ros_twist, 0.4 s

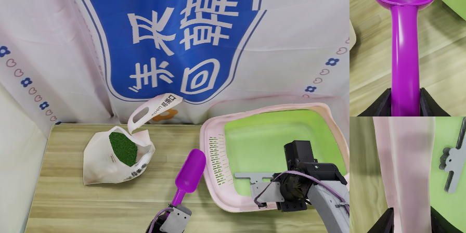R 239 -300 123, 0 0 -100, 99 15 0, 31. L 164 19 109, 68 -9 -73, -36 -91 -22, 26. Camera 71 -5 943, 45 3 -89, 6 -100 0

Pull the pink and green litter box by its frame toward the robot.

right_twist: {linear: {x: 0.000, y: 0.000, z: 0.000}, angular: {x: 0.00, y: 0.00, z: 0.00}}
right_gripper: {position: 0.030}
left_twist: {linear: {x: 0.000, y: 0.012, z: 0.021}, angular: {x: 0.01, y: -0.02, z: -0.08}}
left_gripper: {position: 0.000}
